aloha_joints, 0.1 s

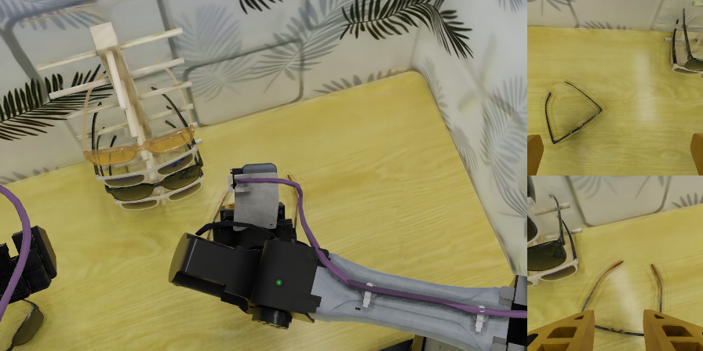R joints 57 83 71 -57 42 64, 261 -29 203, 70 -15 -70, -24 -97 -4, 27. L joints 13 76 97 -83 5 10, 269 280 315, 48 2 -88, 4 -100 -1, 93. Camera 43 26 1056, 29 -10 -95, -32 -95 0
[0.232, 1.324, 1.698, -1.454, 0.085, 0.178, 1.00, 0.992, 1.455, 1.232, -0.995, 0.730, 1.122, 0.29]

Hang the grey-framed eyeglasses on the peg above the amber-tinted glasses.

[0.232, 1.324, 1.698, -1.454, 0.085, 0.178, 1.00, 1.023, 1.422, 1.119, -1.065, 0.728, 1.294, 0.30]
